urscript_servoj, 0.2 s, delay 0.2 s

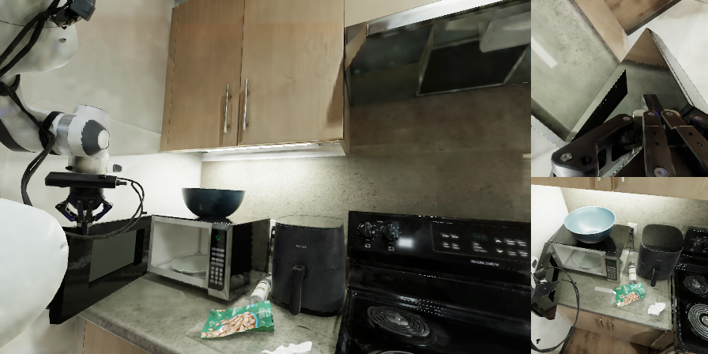R joints 24 -9 23 -131 6 135 -7, 362 406 267, 13 16 -98, -78 62 0, 0. Camera -25 -306 391, 92 38 8, 37 -93 4
servoj([0.4242, -0.1608, 0.4050, -2.2924, 0.1007, 2.3568, -0.1157])
rq_move(254)

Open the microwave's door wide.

servoj([0.4563, -0.0433, 0.4495, -2.1992, 0.0742, 2.3986, -0.1641])
